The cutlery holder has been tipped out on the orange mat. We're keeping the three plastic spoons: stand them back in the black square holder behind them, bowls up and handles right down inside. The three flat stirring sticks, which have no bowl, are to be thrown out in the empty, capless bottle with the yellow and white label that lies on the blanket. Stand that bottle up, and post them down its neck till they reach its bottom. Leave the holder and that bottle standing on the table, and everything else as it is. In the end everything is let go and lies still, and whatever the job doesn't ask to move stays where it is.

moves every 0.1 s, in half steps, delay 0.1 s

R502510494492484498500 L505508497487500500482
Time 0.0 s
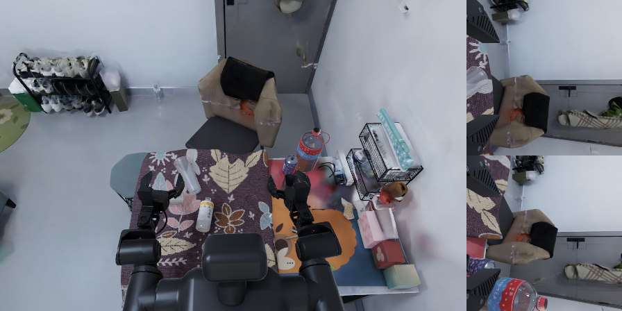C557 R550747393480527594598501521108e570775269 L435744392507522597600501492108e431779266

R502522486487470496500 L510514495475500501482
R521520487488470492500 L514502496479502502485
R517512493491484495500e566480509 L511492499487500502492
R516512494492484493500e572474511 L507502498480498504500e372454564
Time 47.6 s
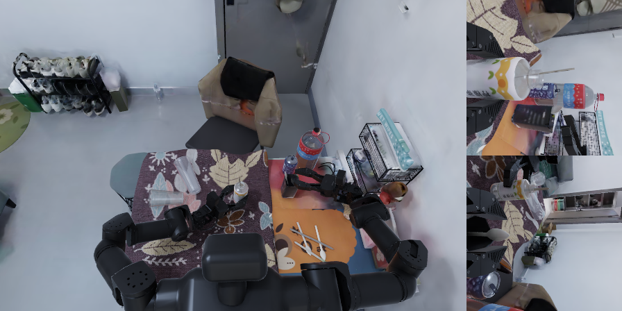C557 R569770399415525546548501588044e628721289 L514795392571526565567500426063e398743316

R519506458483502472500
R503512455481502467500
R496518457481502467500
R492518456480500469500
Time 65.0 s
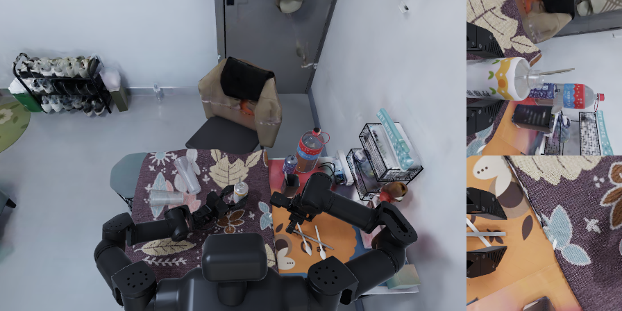C557 R566802353497600501546500589045e621714310 L514795392571526565567500426063e398743316

R506510500499500498500
R507510498
R505510497499500498500
R501506498e497486510
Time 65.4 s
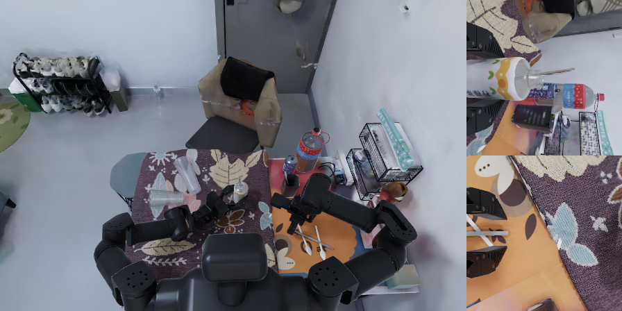C557 R567803353499600501546500589045e621713311 L514795392571526565567500426063e398743316

Re497486510
R502496507
R500498506
R499498504
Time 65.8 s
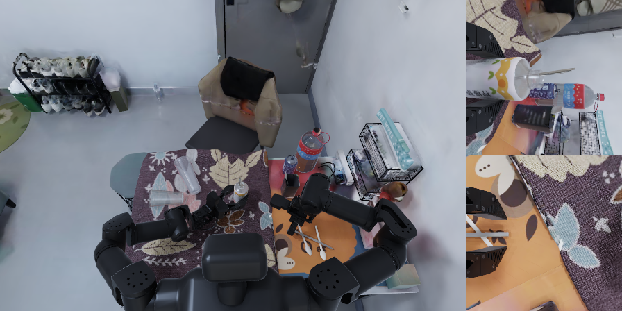C557 R567804352499600500546500589045e621712312 L514795392571526565567500426063e398743316

hold
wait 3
R499506502500498500477
R501512502500498500477
R502514499498498499482
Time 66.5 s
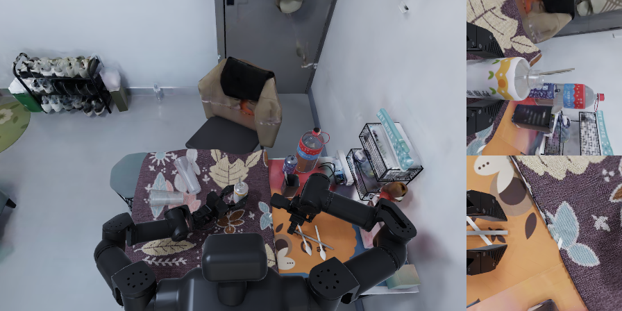C557 R567805353499600501546500589028e621712312 L514795392571526565567500426063e398743316

R501512496498498499493
R501514496e498488506
R501516496e498486506
R506510502
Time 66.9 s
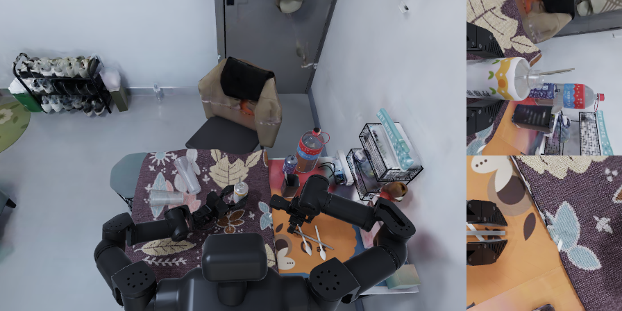C557 R567807353499600500545501589022e621711312 L514795392571526565567500426063e398743316

R504510501
R500514500
R499512498
R499514496
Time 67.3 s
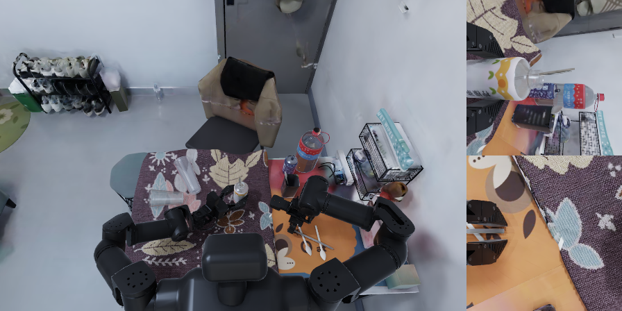C557 R567809353499600500545500589022e621710313 L514795392571526565567500426063e398743316

R501516496e498492506
R502514494e498488506
R504504499
R501502502
